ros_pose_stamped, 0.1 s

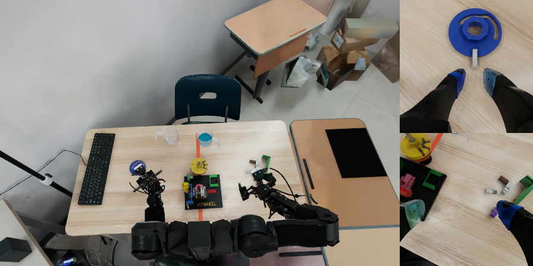R 262 -224 202, 68 31 -67, 42 -91 0, 91. L 358 292 35, 56 45 -70, 62 -78 -1, 23. Camera -87 -10 1242, 50 0 -87, -3 -100 -2
right_pose: {position: {x: 0.2619, y: -0.2240, z: 0.2016}, orientation: {x: -0.892, y: -0.195, z: -0.399, w: 0.086}}
right_gripper: {position: 0.0909}
left_pose: {position: {x: 0.3583, y: 0.2916, z: 0.0350}, orientation: {x: -0.870, y: -0.302, z: -0.367, w: 0.133}}
left_gripper: {position: 0.0225}

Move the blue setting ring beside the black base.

right_pose: {position: {x: 0.2621, y: -0.2240, z: 0.2016}, orientation: {x: -0.892, y: -0.195, z: -0.399, w: 0.086}}
right_gripper: {position: 0.0914}
left_pose: {position: {x: 0.3632, y: 0.2939, z: 0.0261}, orientation: {x: -0.871, y: -0.300, z: -0.366, w: 0.128}}
left_gripper: {position: 0.0234}
